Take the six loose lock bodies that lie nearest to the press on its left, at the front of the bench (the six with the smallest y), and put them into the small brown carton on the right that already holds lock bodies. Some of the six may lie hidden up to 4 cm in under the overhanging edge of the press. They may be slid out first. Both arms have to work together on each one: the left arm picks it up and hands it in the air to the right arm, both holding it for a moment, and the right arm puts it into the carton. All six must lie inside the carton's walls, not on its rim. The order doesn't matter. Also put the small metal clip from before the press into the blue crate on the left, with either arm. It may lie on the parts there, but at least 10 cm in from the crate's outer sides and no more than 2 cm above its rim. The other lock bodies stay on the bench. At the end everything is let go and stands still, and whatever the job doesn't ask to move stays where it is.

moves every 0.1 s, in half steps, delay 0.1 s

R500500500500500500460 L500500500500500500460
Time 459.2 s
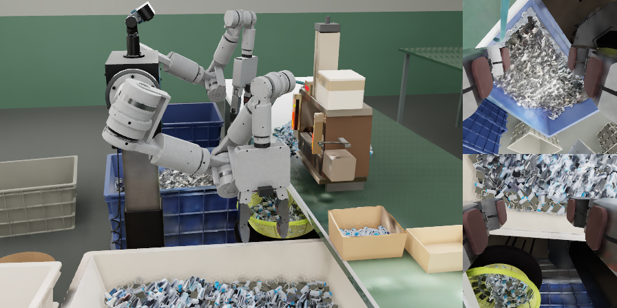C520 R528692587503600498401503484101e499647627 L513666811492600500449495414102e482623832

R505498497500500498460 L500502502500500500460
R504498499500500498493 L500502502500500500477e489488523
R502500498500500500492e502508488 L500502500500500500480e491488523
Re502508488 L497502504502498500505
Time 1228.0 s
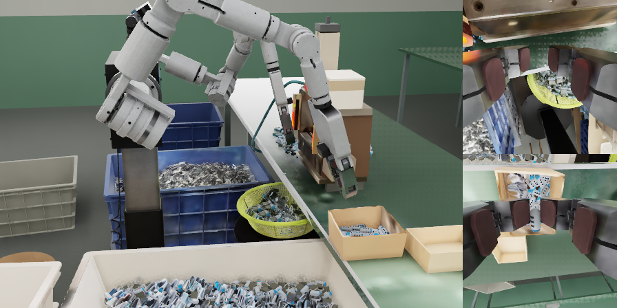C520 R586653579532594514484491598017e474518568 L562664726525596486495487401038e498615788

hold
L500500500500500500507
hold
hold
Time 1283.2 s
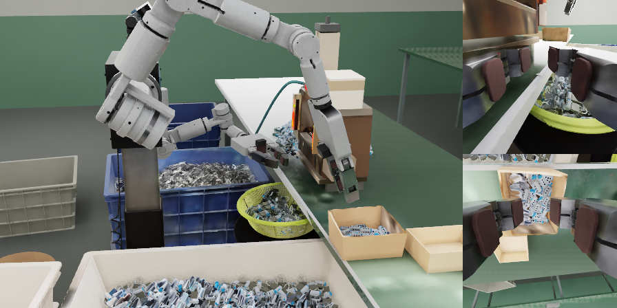C520 R586653578533594513484491598052e474518568 L553687724550506414414503450035e422689794

L500498500500500500506
hold
hold
hold
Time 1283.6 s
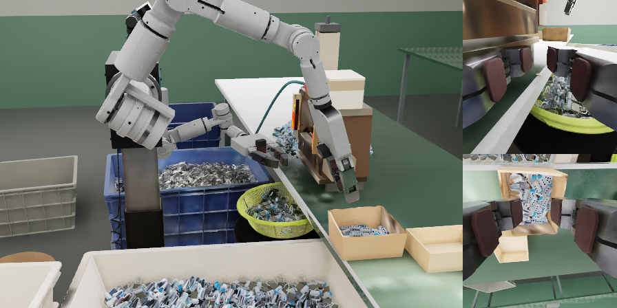C520 R586653578533594513484491598053e474518568 L553687724550506414414503450033e422689794

L500500500500500500508
hold
hold
hold
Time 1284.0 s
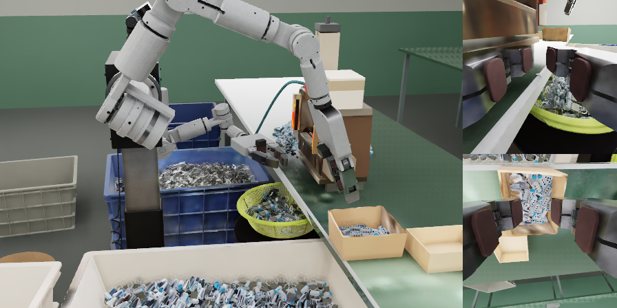C520 R586653578533594513484491598052e474518568 L553687724550506414414503450033e422689794

L500500500500500500507
hold
hold
L500500500500500500505
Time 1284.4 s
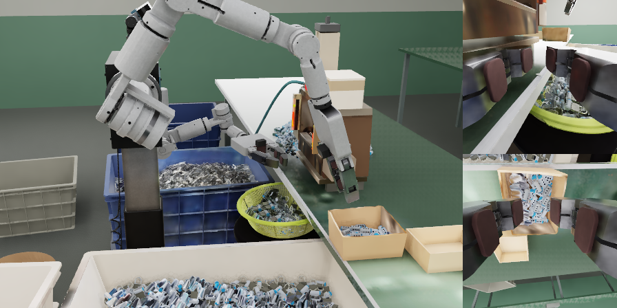C520 R586653578533594513484491598052e474518568 L553687724550506414414503450033e422689794

L500500500500500500506
hold
hold
L500500500500500500505
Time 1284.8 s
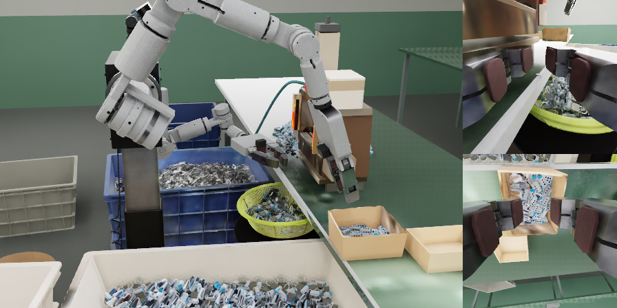C520 R586653578533594513484491598052e474518568 L553687724550506414414503450034e422689794

hold
L504504503
L505508507
L505508509502500498507
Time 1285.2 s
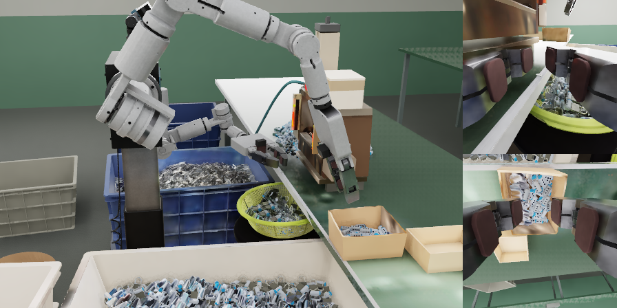C520 R586653578533594513484491598053e474518568 L553687724550506414414503450035e422689794

L505508507
L505506507
L505506507
L503506505500500498506
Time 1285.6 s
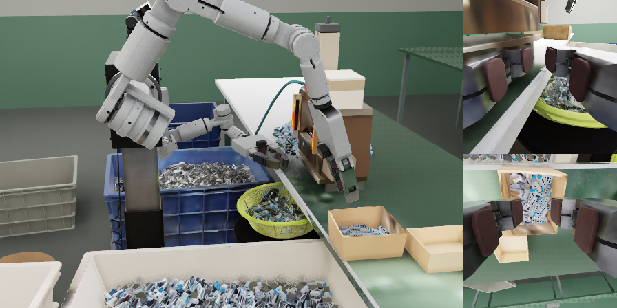C520 R586653578533594513484491598052e474518568 L554689726550507414414504450034e422689795

L503504505
L503504505
L501504504
L501504504500500500505
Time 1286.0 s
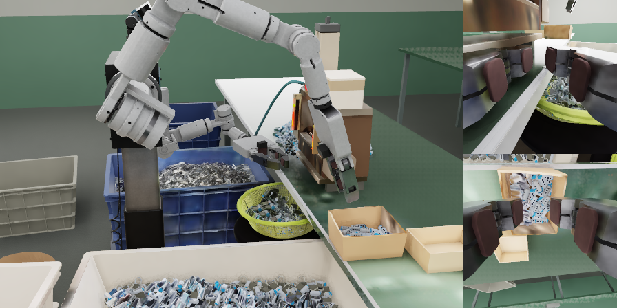C520 R586653578533594513484491598052e474518568 L555690727550506414414504450034e423689795

L503504505500500500505
L502504502
L502502502e507500491
L502504502502500498507e508500489
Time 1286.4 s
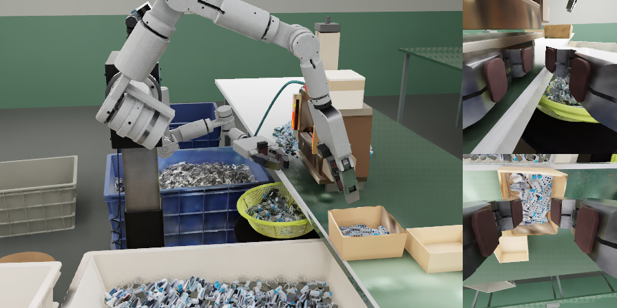C520 R586653578533594513484491598053e474518568 L555691728550506414414504450035e424689796

L502502500
L500504498
L500504500
L500502500500500500508
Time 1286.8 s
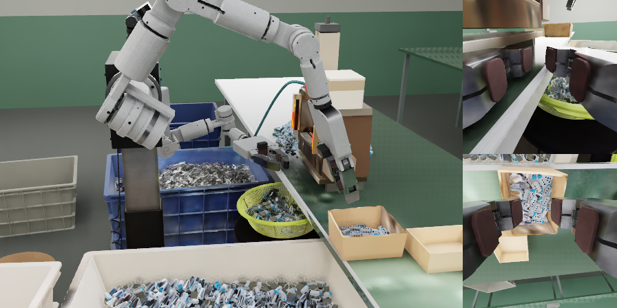C520 R586653578533594513484491598052e474518568 L555692728550507414414506450036e424689795

L500504500
L500506500
hold
hold
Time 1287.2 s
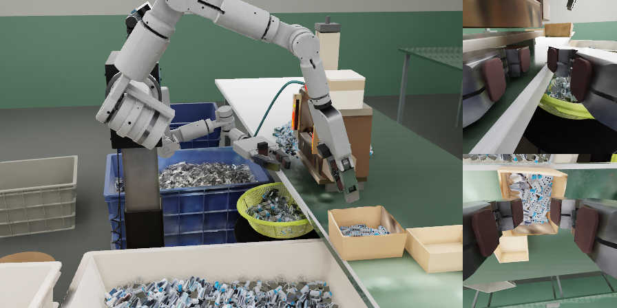C520 R586653578533594513484491598051e474518568 L556692728551507414414506450038e424689795

hold
hold
hold
hold
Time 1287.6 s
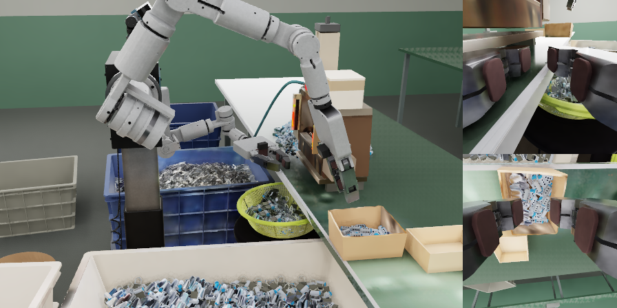C520 R586653578533594513484491598052e474518568 L556692728551506414414506450037e424689795

hold
hold
hold
hold
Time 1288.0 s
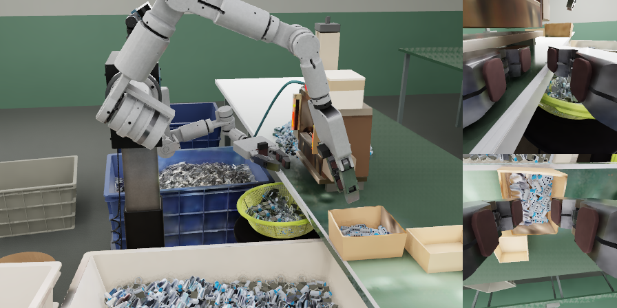C520 R586653578533594513484491598053e474518568 L556692728551506414414506450037e424689795

hold
hold
hold
hold
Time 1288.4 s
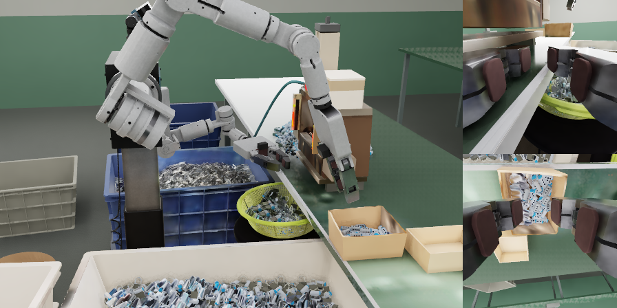C520 R586653578533594513484491598052e474518568 L556692728551506414414506450037e424689795

hold
hold
hold
hold
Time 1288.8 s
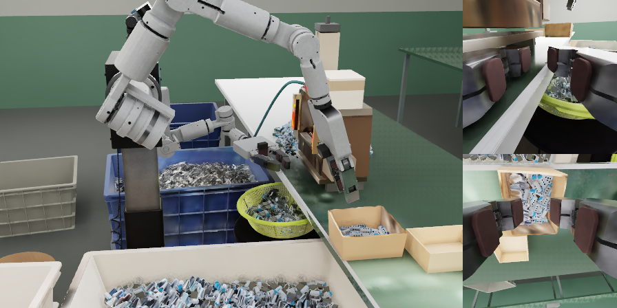C520 R586653578533594513484491598052e474518568 L556692728551506414414506450037e424689795

hold
hold
hold
hold
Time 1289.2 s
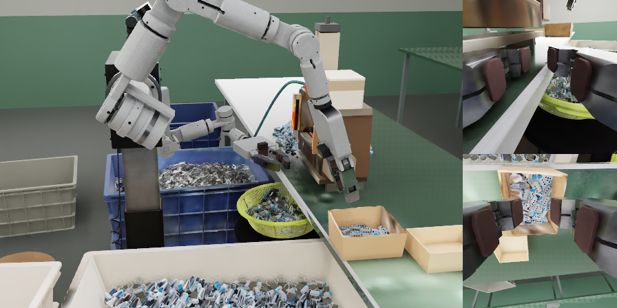C520 R586653578533594513484491598053e474518568 L556692728551506414414506450037e424689795

hold
hold
hold
hold
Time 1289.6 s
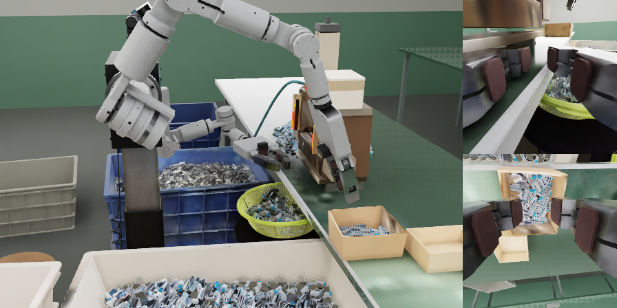C520 R586653578533594513484491598052e474518568 L556692728551506414414506450037e424689795

hold
hold
hold
hold
